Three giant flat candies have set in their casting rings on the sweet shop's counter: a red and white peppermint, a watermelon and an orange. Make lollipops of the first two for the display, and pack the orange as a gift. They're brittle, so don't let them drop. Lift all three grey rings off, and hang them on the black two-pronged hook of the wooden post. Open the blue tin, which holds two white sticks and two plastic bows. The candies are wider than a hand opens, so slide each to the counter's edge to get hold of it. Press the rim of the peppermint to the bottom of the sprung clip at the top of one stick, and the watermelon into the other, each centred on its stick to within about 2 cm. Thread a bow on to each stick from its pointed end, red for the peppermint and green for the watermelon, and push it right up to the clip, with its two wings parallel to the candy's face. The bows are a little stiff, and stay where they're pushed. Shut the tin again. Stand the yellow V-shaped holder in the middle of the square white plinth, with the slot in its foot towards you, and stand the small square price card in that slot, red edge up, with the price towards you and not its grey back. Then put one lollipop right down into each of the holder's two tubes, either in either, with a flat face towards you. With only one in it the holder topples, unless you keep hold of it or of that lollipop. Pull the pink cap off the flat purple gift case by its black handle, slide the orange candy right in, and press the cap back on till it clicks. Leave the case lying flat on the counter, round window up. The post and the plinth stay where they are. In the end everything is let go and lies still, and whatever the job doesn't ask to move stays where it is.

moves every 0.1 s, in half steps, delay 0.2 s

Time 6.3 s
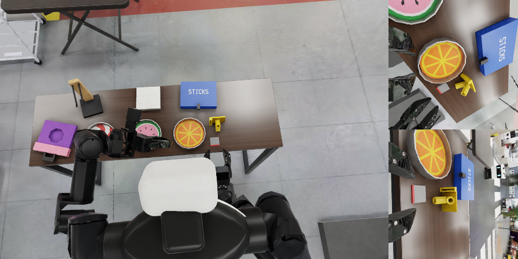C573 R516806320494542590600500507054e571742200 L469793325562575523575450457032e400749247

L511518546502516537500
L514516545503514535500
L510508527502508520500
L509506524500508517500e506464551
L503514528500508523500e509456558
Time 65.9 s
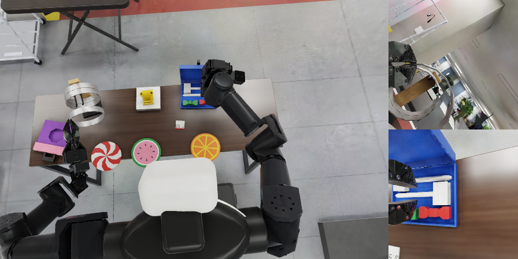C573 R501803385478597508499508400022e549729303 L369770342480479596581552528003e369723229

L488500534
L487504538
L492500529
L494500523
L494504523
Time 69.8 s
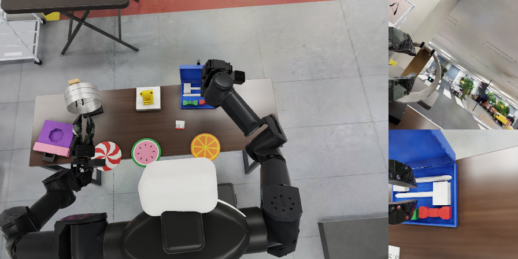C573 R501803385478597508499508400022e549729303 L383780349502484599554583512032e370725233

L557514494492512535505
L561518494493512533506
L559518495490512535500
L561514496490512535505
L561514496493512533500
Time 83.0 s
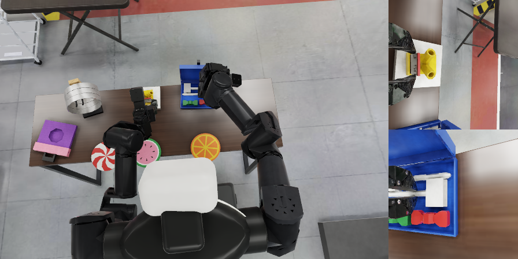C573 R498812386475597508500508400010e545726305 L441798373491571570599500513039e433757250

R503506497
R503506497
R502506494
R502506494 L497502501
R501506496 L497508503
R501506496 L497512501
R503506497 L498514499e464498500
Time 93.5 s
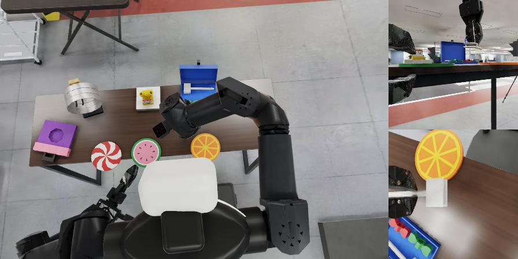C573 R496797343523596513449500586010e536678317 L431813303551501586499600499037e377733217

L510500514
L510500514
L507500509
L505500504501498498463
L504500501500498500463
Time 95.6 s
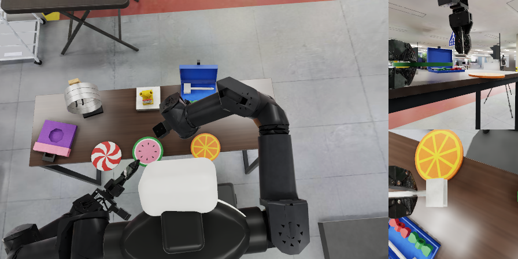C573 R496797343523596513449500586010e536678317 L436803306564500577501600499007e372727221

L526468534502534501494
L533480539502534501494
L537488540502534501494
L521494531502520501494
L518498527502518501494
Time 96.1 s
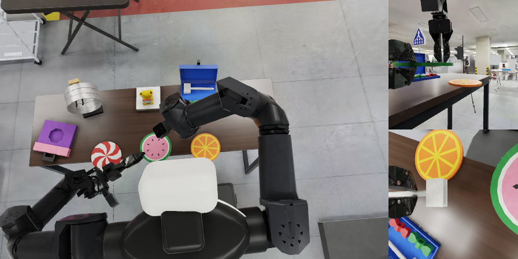C573 R496797343523596513449500586010e536678317 L443795313587501549500600499007e371726235

L523508519500522500494
L524502529503520499494
L514502520502512501494
L512502515500510500494
L512502508500512500494
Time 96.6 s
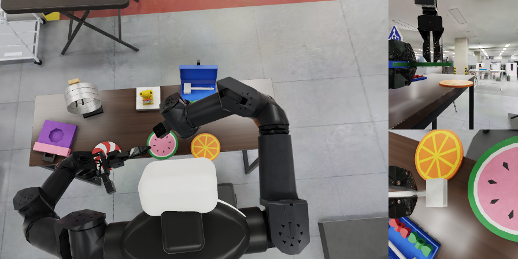C573 R496797343523596513449500586010e536678317 L449795319595500533500600500007e377731249

L514500513500512500494
L512500513500512500494
L512502513500512500494
L513502511500512500494
L510502508500508500494
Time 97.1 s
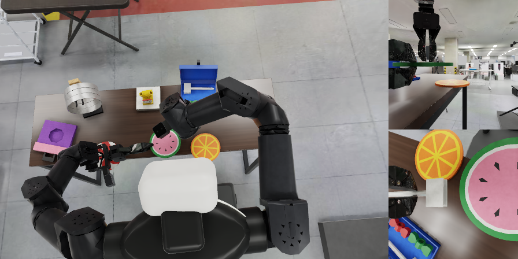C573 R496797343523596513449500586010e536678317 L451795321597500524500600500007e382732257

L505500504
hold
hold
hold
R496500494498500495491
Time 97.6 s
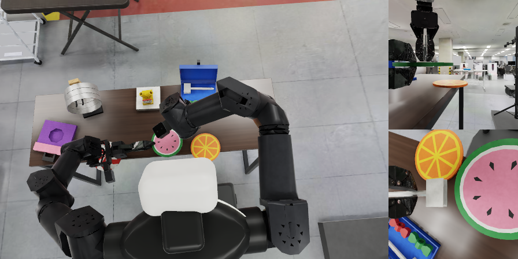C573 R496797343523596513449500586010e536678317 L453795322598500518500600500007e386733262

R489498490494500492491
R485498488495498490491
R487500494498500493491e490524499
R486504491e501530503
R490506486
R489504490
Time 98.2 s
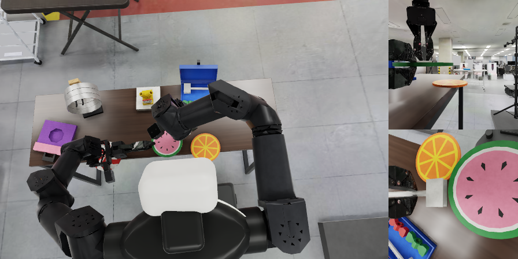C573 R493796341529595511449506586010e530680316 L453795322598500518500600500007e386733263

R486502491
R487502489e504522501
R488502487e506524502
R485504482
R481504483
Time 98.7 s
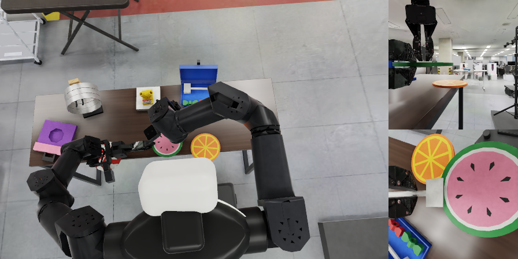C573 R490796340529595511449506586010e530684316 L453795322598500518500600500007e386733263

R473502480
R472502478
R472504478
R482504483
R485504482495498502491
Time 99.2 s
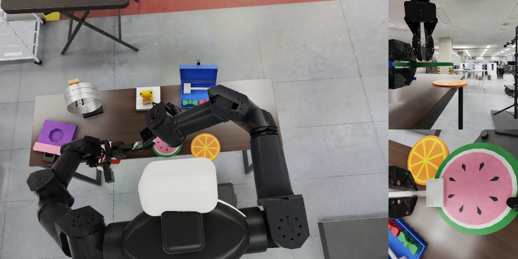C573 R487796338530595512450505587010e530689316 L452796322598500518500600499007e386733263

R486500487 L505498504
R491500490 L505498504
R496502492 L506498502
R502502494 L506498502
R505500498e520512503 L506498502
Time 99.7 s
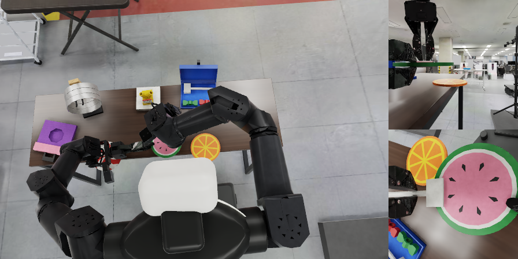C573 R487796338530595511450506587010e530691316 L452796322598500518500600499007e386733263

R504500499e520516503 L506498502
R502504494 L502500501
R502502494
R501502496
R499502496
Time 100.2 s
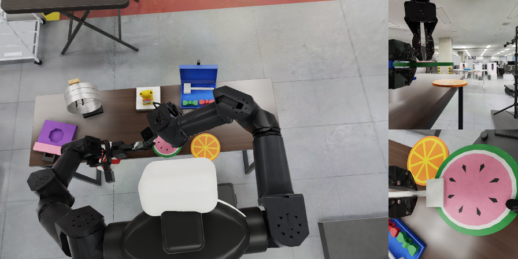C573 R487796338529595510449506586010e533693316 L453796322598500518500600499007e386733263

R499502496
R499502496
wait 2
R499500497500500500521
R499500497500500500521
R501500498500500500518
R501500503500500500509
hold
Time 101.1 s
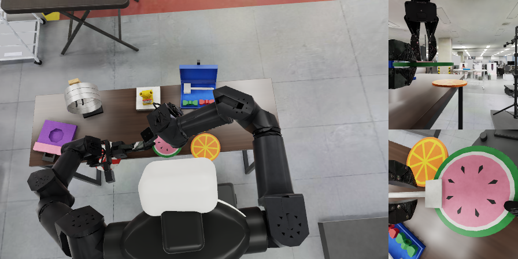C573 R487796337529595510449507586024e533693316 L453796322598500518500600500007e386733263

hold
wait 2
R501478503501502503500
R502456501503506503500
R496454505507518509506
R494466504510528514506
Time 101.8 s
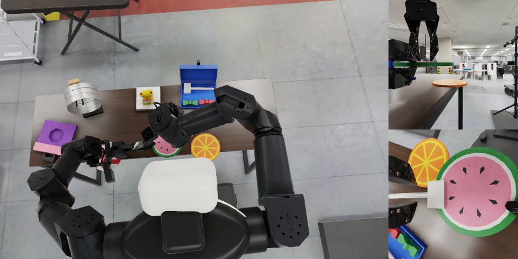C573 R488795337529595510450506586029e534693316 L453796322598500518500600500007e386733263

R497476508509532516509
R495480509507532517507
R495484515509532518510
R496488518509532516507
R493484532511534517510
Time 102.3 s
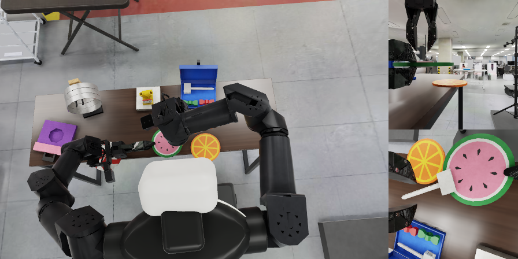C573 R488786340520597512475494597038e539693317 L453796322598500518500600500007e386733263

R493484538515538518507
R493490540514540520510
R497498539512540519507
R499506534509538518510
R500512525507534515507
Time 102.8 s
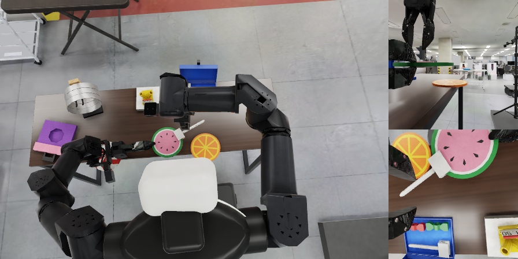C573 R487785345511598516501483599049e540690317 L453796322598500518500600500007e386733263

R500514523509534516509
R499518521509534518507e532506498
R501518522507536517510e535492502
R510512533513534511507
R505516527511532512510
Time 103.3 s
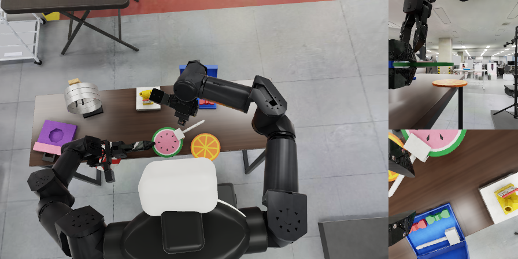C573 R486788353501597524539478590062e548699316 L453796322598500518500600500007e386733263

R504522518507532515507
R500520519509532516509
R500520517509532516507
R497520514509532516505
R500520517509534516500
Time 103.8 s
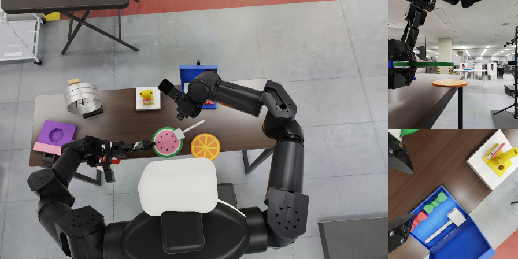C573 R487791360498594533564476573072e556703315 L453796322598500518500600500007e386733263

R497520514509532516500
R499522515509532516500
R497522514509532516500
R499522515509532516500
R499520515509532516500
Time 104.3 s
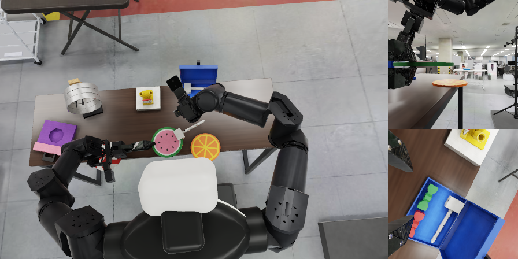C573 R487796366496590544587481545076e562713310 L453796322598500518500600500007e386733263

R501520515507532515500
R498514506503518510500
R498512506504516508500
R497508514507522511500
R497514508505520510500
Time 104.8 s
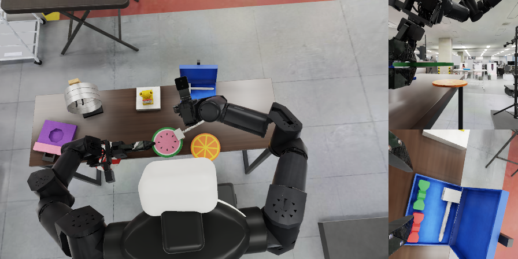C573 R487800370498586550597489523076e564721306 L453796322598500518500600500007e386733263

R497510501502510505500
R498506506504510506500
R498506512506516508500
R497510508504518508500
R497510508504516508500
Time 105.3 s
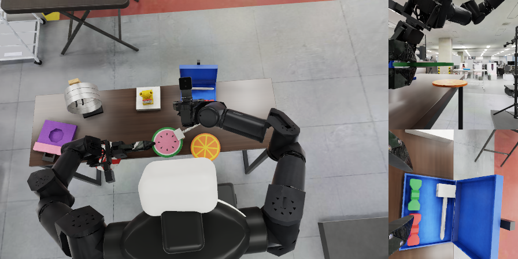C573 R487801374500583555600496507076e563725303 L453796322598500518500600500007e386733263

R499506504502508505500
hold
hold
hold
hold
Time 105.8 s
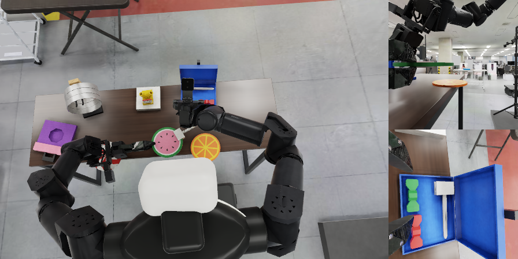C573 R487803375501582557600500498076e562728301 L453796322598500518500600500007e386733263

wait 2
R501506503
R503514503
R505520504
R504522501
R504520501
R504520501501498498500
R501520503
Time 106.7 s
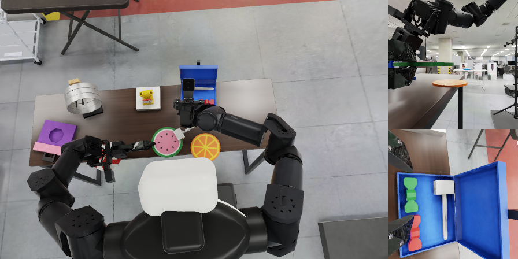C573 R488806376500582557600501498076e562729301 L453796322598500518500600500007e386733263

R500520500
R500518500
R500516500
R501516503
R501518503
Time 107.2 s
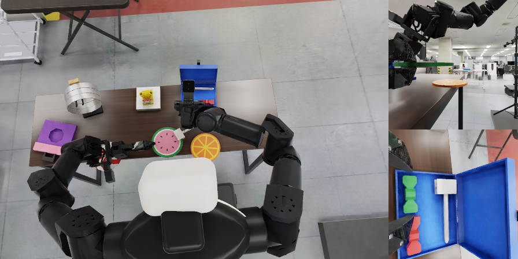C573 R488810377500582558600500499076e560730300 L453796322598500518500600500007e386733263

R502512501498498499460
R501506498498498499460
R502502501500500500460
R502502501500500500460
R503502499501500498460
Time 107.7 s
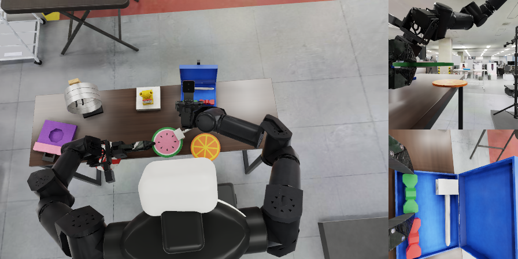C573 R487812377500582557600501500068e559730300 L453796322598500518500600500007e386733263

R504502499501500498460
hold
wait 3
R501478498498496499490
R501454498496490499490
R496440505497476497490
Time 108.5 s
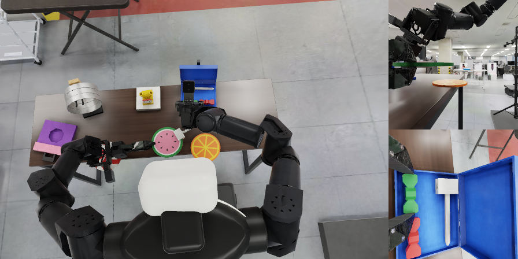C573 R488812377500582557600500500068e560729301 L453796322598500518500600500007e386733263

R495440507495466496490
R501444504494462494490
R501446503494462494490
R501446503496462494490
R504446501496462494490
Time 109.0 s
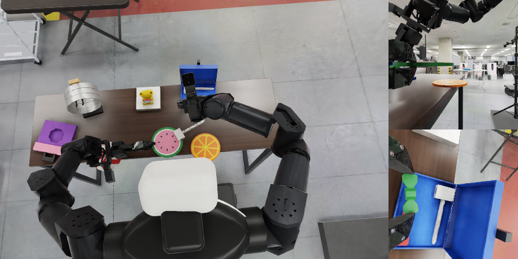C573 R488801375489586550596497526068e567719305 L453796322598500518500600500007e386733263

R504448499496462494490
R504448499496462494490
R509450499496462492490
R511448499496462492490
R510450497496462494490e501458511
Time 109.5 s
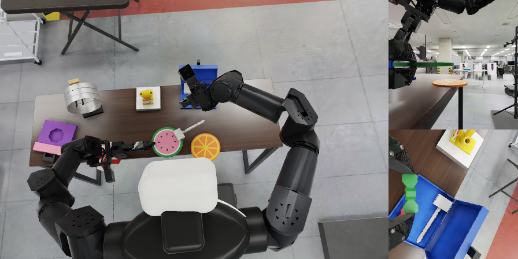C573 R489789373477590539581495559068e570706310 L453796322598500518500600500007e386733263

R512450496496464494490e501460509
R510452491495464496490
R510450489498462495490
R517460481498460495490
R519468475495460496490
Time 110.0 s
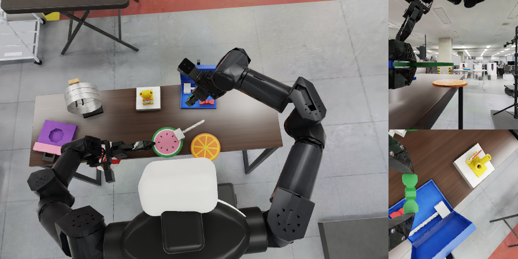C573 R492779370471592524555495583068e571695312 L453796322598500518500600500007e386733263

R525488471495462496490
R526502469497462497490
R526520467495460496490
R521526469494460498490
R520532473494460500490
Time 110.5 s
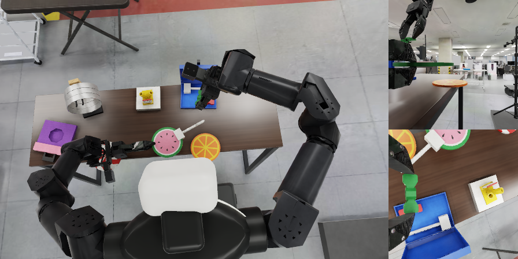C573 R497775364467594511526498597068e576686311 L453796322598500518500600500007e386733263

R521536477494462500490
R519538481493464502490
R519538483494462504490
R519542483493464508490
R517544481490466509490
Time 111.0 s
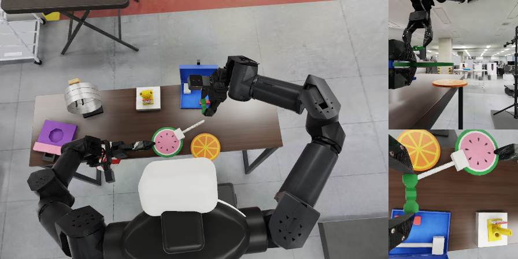C573 R502783357466594491485504599068e580686310 L453796322598500518500600500007e386733263

R512528489494480504490
R509524493497484508490e501532496
R503520491495480513490e502540494
R508526490493484514490
R503516497497492509490
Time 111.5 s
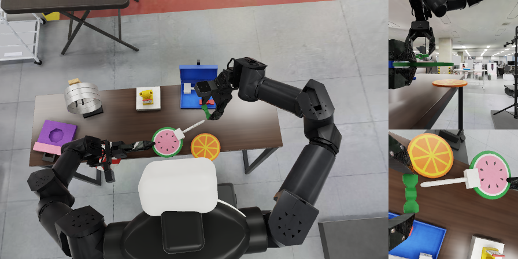C573 R505791353463590478460506591068e580692309 L453796322598500518500600500007e386733263

R501510498499494508490
R499508496501494511490
R504512495500496513490
R504512495500496513490
R503512497500496513490
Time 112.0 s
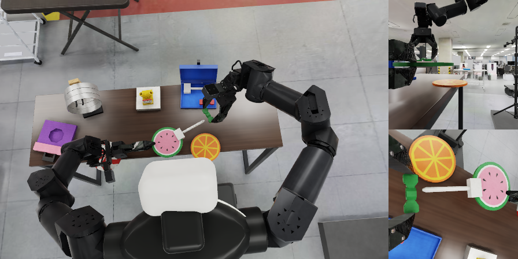C573 R507795351457586472452504588068e580698308 L453796322598500518500600500007e386733263

R503510497501496511490
R503506499500498506490
hold
R497498503
R497498501
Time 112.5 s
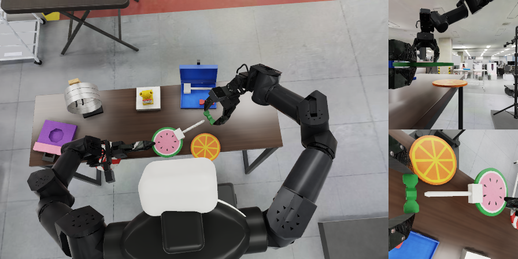C573 R508797350451582470449500586068e581703306 L453796322598500518500600500007e386733263

R496498501
R496498501
hold
hold
hold
hold
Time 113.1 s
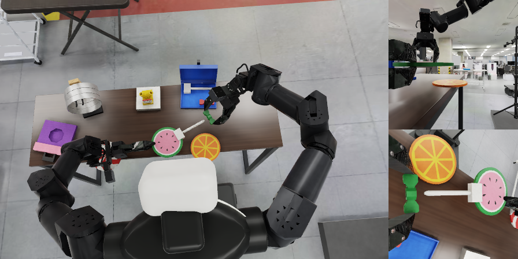C573 R508797350450582471449500586068e581703306 L453796322598500518500600500007e386733263

R491502495502502501490
R484506490504504501490
R480504485
R481502483
R474500483
R470500481
R458498475
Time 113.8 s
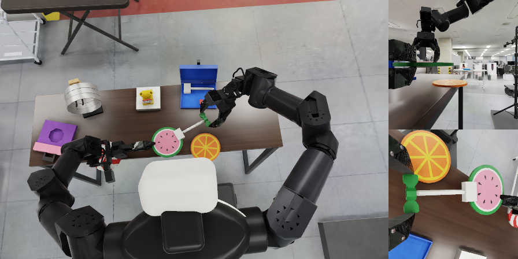C573 R503798347449582473451498587068e582702306 L453796322598500518500600500007e386733263

R446498466
R438496459
R444498461
R464498475
R469498479
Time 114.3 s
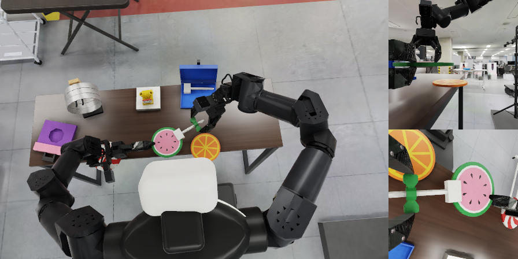C573 R492798341449582473451498587068e580702307 L452796322598500518500600499007e386733263

R469498481
R467498478e494510500
R474498483e496510499
R476498483
R479498486
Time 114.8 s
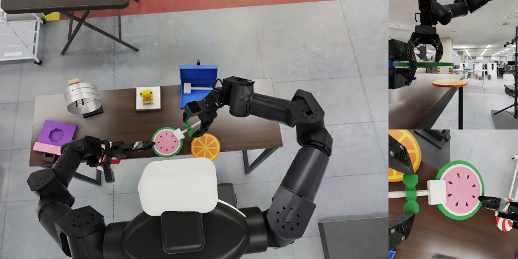C573 R485798337450582473451498587068e578702308 L453796322598500518500600500007e386733263

R483498488
R485498488
R485498488
R486498491
R493498495
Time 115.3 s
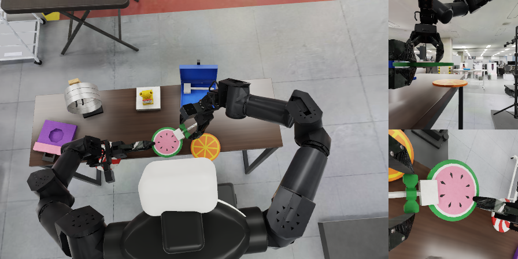C573 R481798335450582473451498587068e577703308 L453796322598500518500600500007e386733263

R497496497
R497496497
R497496497
R497498497
R497498497
R497498497
R497498497
R497498497
R497498497
R496498499499500502517
R496498499499500502517
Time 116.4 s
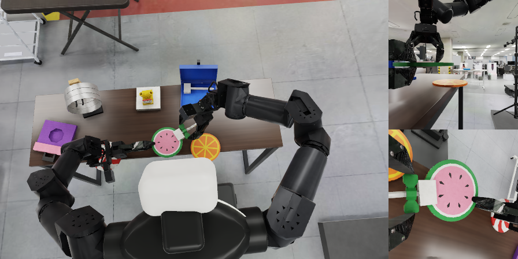C573 R481798334450582473451498587068e577703308 L453796322598500518500600500007e386733263

R498498499500500500515
R503504503501500498508
R503502503
R503502503
R504502501
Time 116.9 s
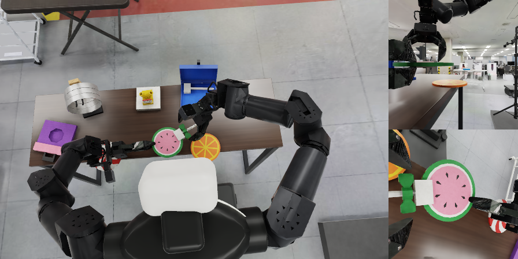C573 R480798334449581472450498587084e577703308 L453796322598500518500600500007e386733263

R504502501
R511476510503504499500
R519450517503506497500
R520446541508510496482
R516456558510514495482
R515470554508514494485
R512482557508514494479 L505506493502486501494
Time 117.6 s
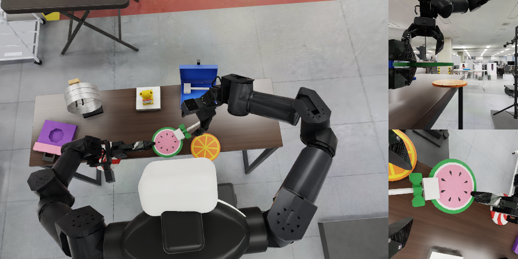C573 R484791339450584478456497590078e580698308 L453796322598500518500600500007e385733262

R516496565511514493484 L511510487502472501494
R513500560508512494489 L511512474499476497494
R511506559508514494481 L515510474499476496494
R513512566509516493485 L518508479501472498494
R511512555508512494488e486516504 L514512471499478497494
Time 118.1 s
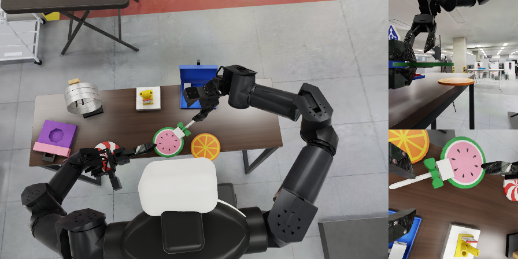C573 R489789354454588491467492594053e579696309 L454797321594500535499600502007e380734250

R510518556508514494481e484522503 L515508474499476497494
R512526557508516494485 L518508479501472498494
R509522552508514496489 L518508472499478497494
R510522550506514496492 L521512471499474497494
R511526555506514494495 L519510475503464497494
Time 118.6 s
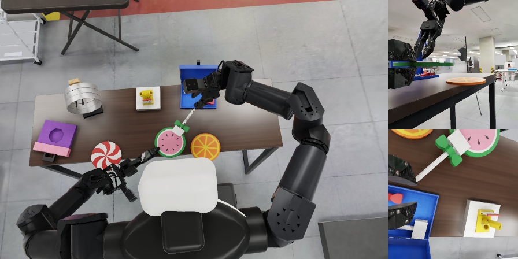C573 R492794369459591504478486597030e574699311 L458800318583499556500600503007e378735233

R512526551508514494500 L530514464501462496494
R512524544508514494500 L531514466499462496494
R508520537506512494500 L526516469499462496494
R505516534506510494500 L525518471501462496494
R505512529506510496500 L524522472501462496494
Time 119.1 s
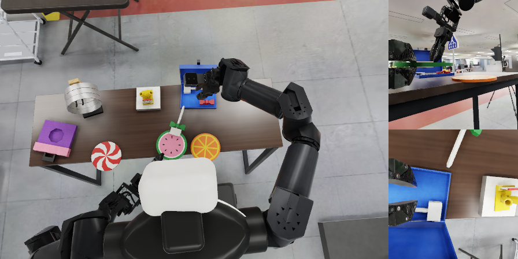C573 R496800382465592514489481598024e568702312 L461803313559497581499600505007e384740218

R504510520505510498500 L521524477501464496494
R501506511503506499500 L514518484501478498494
R499504508503504499500 L510514491501484498494
R501504511503506499500 L502516494502482501494
R499504508 L508514494501486498494
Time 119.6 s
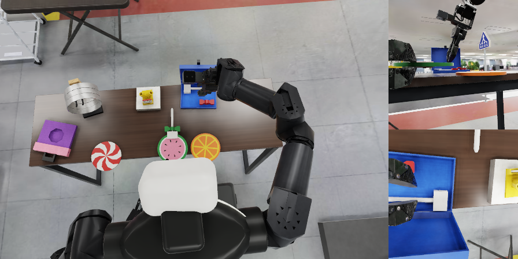C573 R497802388469593521496477597024e564704313 L465808308533494594499600506007e400748207

R499504508503504499500 L506512496501492498494
R501504511503506497500 L501512498500494500494
R497504509 L501512498500494500494
R494502504 L501510498
L503512499
